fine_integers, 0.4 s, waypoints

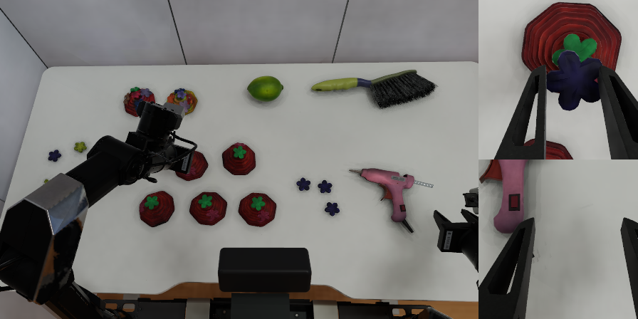R 205 -363 115, 74 2 -67, 3 -100 0, 49. L 350 179 90, 48 -15 -87, -30 -95 0, 30. Camera -13 -1 846, 42 6 -91, 2 -100 -5
20513,-36269,11473,-28622,-444,-12611,4888,34988,17909,9026,29277,-4524,7815,2998

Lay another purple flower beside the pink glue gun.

20512,-36268,11472,-28627,-456,-12630,4998,28760,3281,9301,27446,-8877,7461,941
